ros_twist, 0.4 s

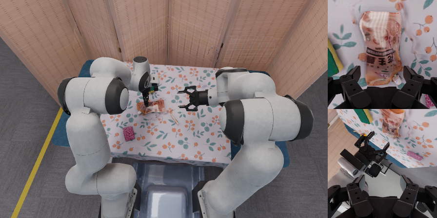R 449 -58 222, 11 93 -34, -84 -9 -54, 65. L 533 144 75, -10 -3 -99, -99 -12 11, 77. Camera -136 12 1105, 51 2 -86, 3 -100 0

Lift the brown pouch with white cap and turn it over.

right_twist: {linear: {x: 0.001, y: -0.001, z: 0.001}, angular: {x: 0.01, y: 0.00, z: -0.01}}
right_gripper: {position: 0.065}
left_twist: {linear: {x: -0.002, y: -0.007, z: -0.003}, angular: {x: 0.02, y: -0.12, z: 0.03}}
left_gripper: {position: 0.085}
